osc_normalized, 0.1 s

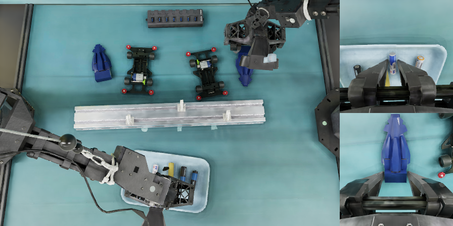R 223 -206 20, 1 0 -100, 7 100 0, 48. L -165 32 22, 1 1 -100, 12 99 1, 18. Camera -180 9 792, 27 0 -96, 0 -100 0

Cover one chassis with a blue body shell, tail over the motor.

[0.008, 0.006, 0.034, 0.000, 0.000, 0.000, 0.15, -0.007, -0.014, 0.039, 0.000, 0.000, 0.000, 0.49]
